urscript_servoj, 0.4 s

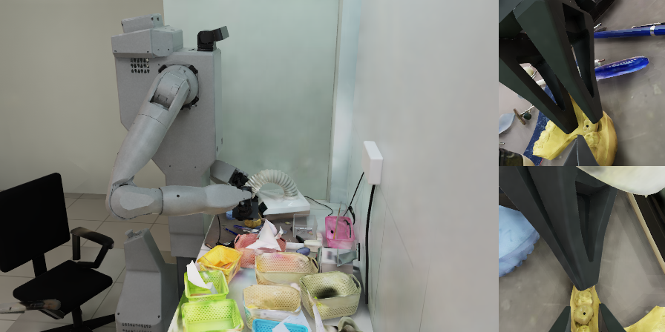R joints 24 -41 17 119 13 -14 62, 264 -112 34, -3 70 -71, 100 4 0, 17. L joints -30 10 -20 -110 -44 -31 43, 263 -78 34, 23 -92 -31, -78 1 -62, 0. Camera 461 -1812 883, -10 93 -34, 99 11 0
servoj([0.4185, -0.7124, 0.3014, 2.0822, 0.2274, -0.2379, 1.0852]) # right
rq_move(208) # right
servoj([-0.5280, 0.1824, -0.3484, -1.9221, -0.7746, -0.5495, 0.7527]) # left
rq_move(255) # left

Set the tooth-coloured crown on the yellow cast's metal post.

servoj([0.4348, -0.7397, 0.2612, 2.1246, 0.1979, -0.2595, 1.1051]) # right
rq_move(204) # right
